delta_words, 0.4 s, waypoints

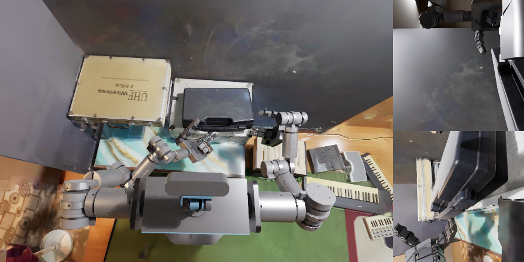R 371 1164 475, -91 1 42, 29 -71 64, 122, tips -103 -15 160, -181 -145 144, -160 -170 145, -51 -80 43, -35 -101 41. L 58 1080 398, 60 -51 62, 76 61 -23, 164, tips -105 6 160, -202 185 113, -177 207 118, -47 84 41, -28 104 41. Camera 1482, 1 94 34, 100 -1 0

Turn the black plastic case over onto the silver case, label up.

R left 21 down 2 away 6 tipaway 0 close 2t500501500r500500500l500500499 L left 1 up 13 away 5 tipaway 0 close 2t500500500i501499502m500500500r500500499l500500498
